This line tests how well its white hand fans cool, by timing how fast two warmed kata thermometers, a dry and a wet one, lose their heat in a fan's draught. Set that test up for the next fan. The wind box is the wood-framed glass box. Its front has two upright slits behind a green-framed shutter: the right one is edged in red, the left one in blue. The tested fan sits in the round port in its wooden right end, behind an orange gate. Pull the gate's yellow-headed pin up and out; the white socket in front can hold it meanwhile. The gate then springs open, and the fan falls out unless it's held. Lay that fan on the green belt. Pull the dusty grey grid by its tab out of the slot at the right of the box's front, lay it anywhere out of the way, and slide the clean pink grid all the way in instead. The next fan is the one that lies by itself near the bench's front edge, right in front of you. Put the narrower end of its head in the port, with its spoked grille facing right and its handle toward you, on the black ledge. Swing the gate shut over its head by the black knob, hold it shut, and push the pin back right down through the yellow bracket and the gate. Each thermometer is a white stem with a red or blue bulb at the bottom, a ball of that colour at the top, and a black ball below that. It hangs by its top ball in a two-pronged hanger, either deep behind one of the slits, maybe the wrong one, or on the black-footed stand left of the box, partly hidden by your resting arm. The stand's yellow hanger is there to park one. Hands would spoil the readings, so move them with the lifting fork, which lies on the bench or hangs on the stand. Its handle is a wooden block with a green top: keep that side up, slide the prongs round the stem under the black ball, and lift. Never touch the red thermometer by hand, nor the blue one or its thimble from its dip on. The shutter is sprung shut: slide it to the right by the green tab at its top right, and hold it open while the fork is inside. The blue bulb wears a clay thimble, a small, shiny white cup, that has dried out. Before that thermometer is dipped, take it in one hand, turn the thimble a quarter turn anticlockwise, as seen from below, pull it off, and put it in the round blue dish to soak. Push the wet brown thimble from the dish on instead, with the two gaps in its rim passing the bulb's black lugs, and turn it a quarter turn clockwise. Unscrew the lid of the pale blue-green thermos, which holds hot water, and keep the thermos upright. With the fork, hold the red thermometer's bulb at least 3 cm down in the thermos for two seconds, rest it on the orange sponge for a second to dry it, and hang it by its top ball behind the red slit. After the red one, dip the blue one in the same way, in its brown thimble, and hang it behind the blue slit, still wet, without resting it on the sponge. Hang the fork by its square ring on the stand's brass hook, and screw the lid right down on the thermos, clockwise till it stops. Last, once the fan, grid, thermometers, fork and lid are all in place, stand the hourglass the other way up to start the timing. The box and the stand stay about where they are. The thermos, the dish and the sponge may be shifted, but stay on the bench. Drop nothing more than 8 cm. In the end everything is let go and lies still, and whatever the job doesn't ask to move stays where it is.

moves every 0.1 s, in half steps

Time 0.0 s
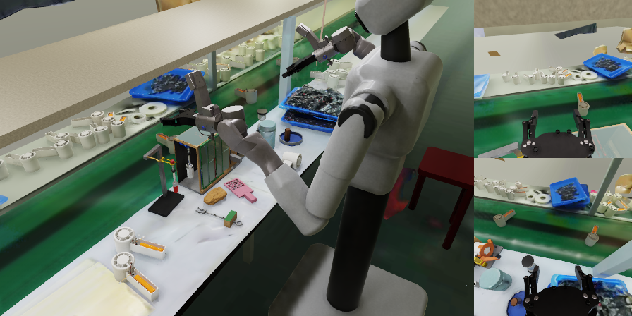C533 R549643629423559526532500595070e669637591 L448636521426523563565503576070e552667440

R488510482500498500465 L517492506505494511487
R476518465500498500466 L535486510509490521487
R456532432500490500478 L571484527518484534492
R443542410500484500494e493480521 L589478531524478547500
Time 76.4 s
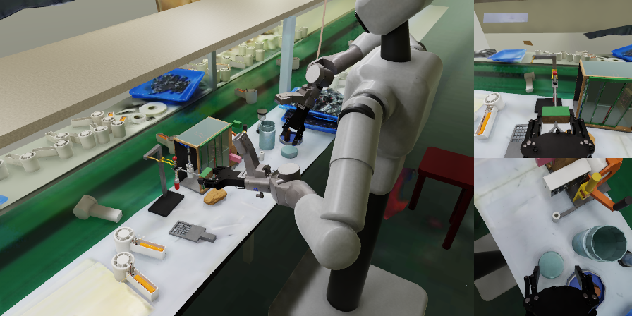C533 R550688569463591482454499589069e641598614 L476667482410520540540500591050e550629382

R495420576486524545500 L541504479
R497408592483528552500 L548504484502500502490
R496402596481530554500 L554502491503500506490
R498408598482530550500 L572502503505500509490
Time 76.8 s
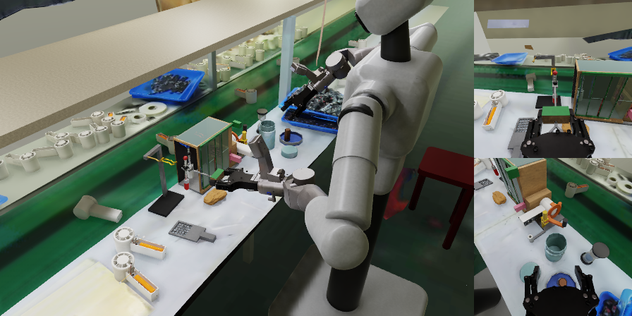C533 R547669585429568481471497596069e670599605 L485666479410515540540500591050e553626380

R496414594484528548500 L585498513507500509490
R499436574489522537500 L600492521507496507490e599552512
R501458553491516525500 L610486524507494507490e623556519
R501480524495508511500 L611486528506498503490
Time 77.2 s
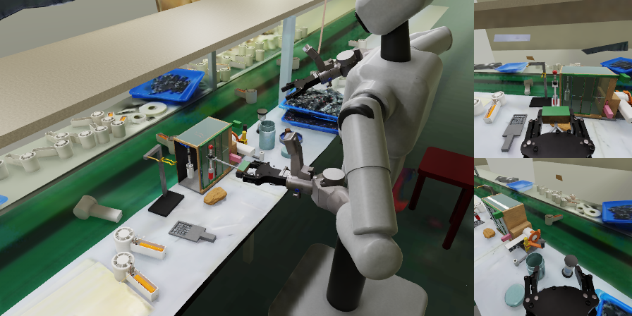C533 R546654600410543488487500599069e681600597 L506660484408503539539501592050e572636383

R503498510 L606484537504504502490
Re498490502 L592478552505522505490e554498505
Re498490502 L581480563505536507490e525484491
R502506498 L559486580505540507490
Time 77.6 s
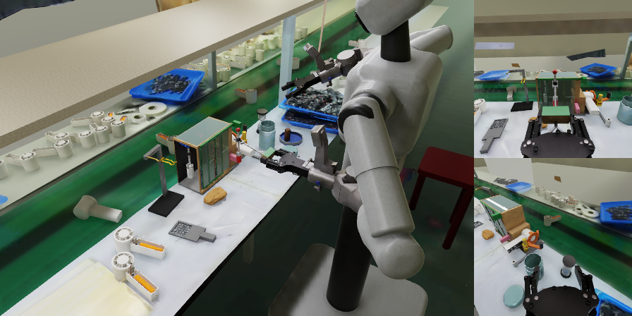C533 R546653601410542489488500599069e681599597 L524655496417497555555500583050e580638384

R502506498 L544488602503546504490
L528486616502546502490
L519488621500544500490
L499486617498558498490
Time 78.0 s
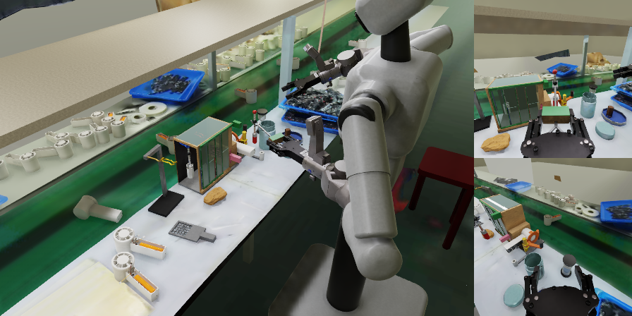C533 R546654601410542489488500599069e681599597 L531655517437498577577499563050e574643388

L484486611496572498490
L475468606482570500490
L472458607468562498490
L483448601479546503490
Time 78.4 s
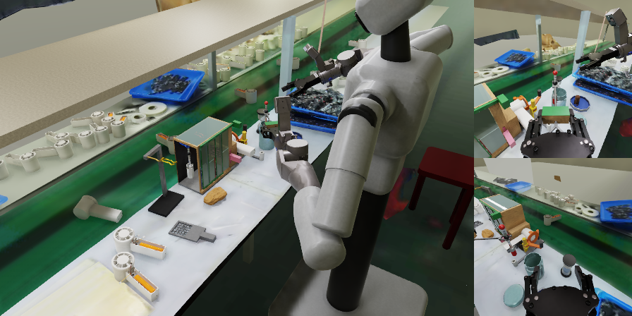C533 R546654601410542489488500599069e681599597 L530654542487517598599497514050e548646396

L487454591491532509490
L495482570494524503490
L492488549500520502490
L495496526502510500490
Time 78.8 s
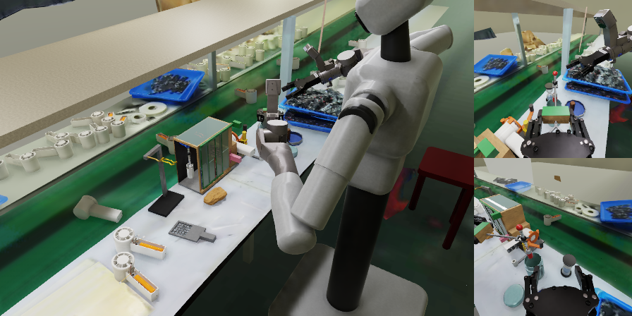C533 R546654601410542489488500599069e681599597 L529650554503521598600499497050e537651410

L495500509
hold
hold
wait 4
L500514500
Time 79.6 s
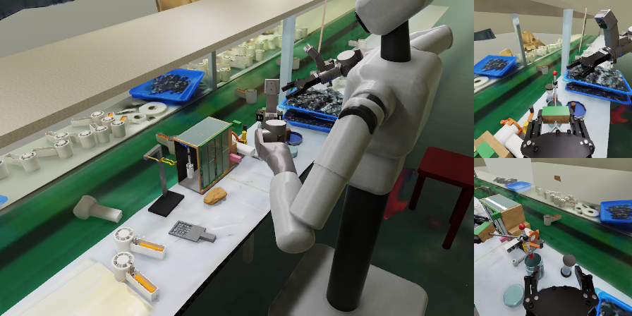C533 R546654601410542489488500599069e681599597 L528650555503520598600500497050e537651410

L498530502
L500556500
L502570498
L504578499
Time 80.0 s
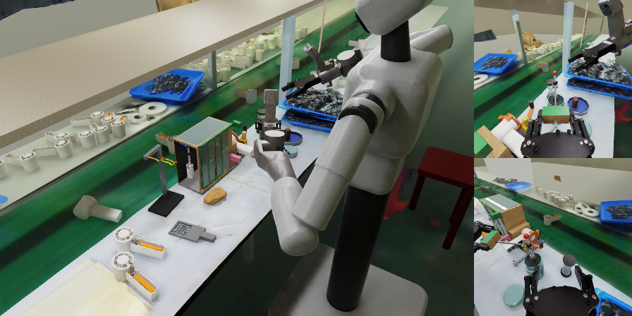C533 R546654601410542489488500599069e681599597 L528660555503519598600500497050e539652410

L504580499
L504566499
L504554499
L504528499
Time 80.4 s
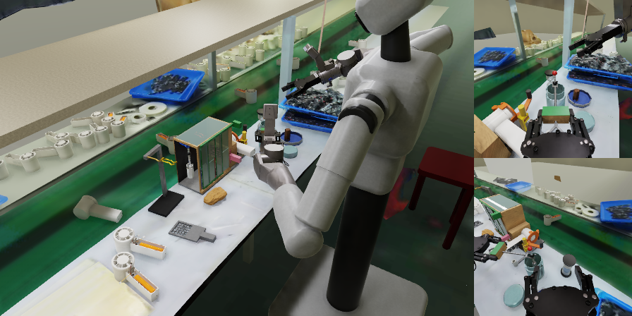C533 R546654601410542489488500599069e681599597 L528671555503520598600500497050e541653410

L502512498
hold
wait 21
L500484500
L502468500
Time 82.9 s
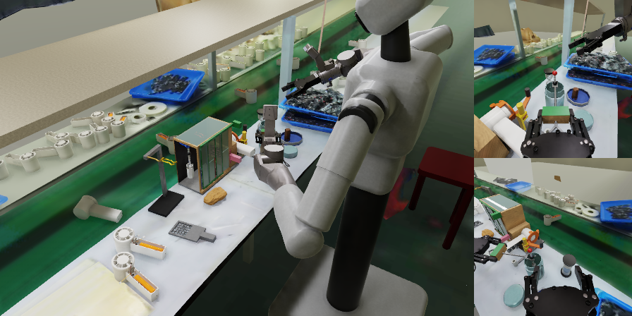C533 R546654601410542489488500599069e681599597 L529671555504521598600498496050e541653410

L500442500
L498424500
L496410501
L498408502
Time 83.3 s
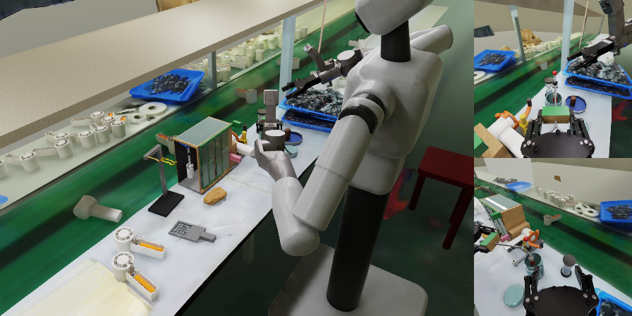C533 R546654601410542489488500599069e681599597 L529657555504521598600498496050e539652410

L496422498
L497438492
L496464471501494504490
L494480455503490504490
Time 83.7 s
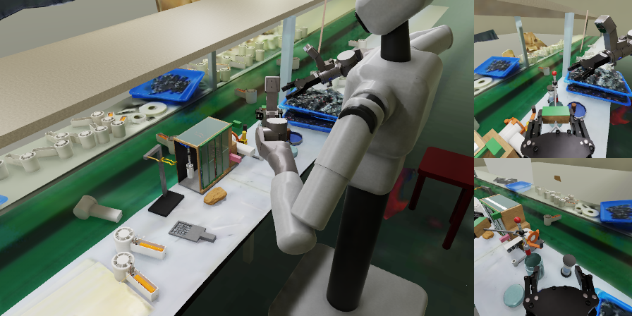C533 R546654601410542489488500599069e681599597 L528647552501520598600500499050e538648406

L493498429504490500490
L489504408506488501490
L483516391510486501490
L482524383514486502490
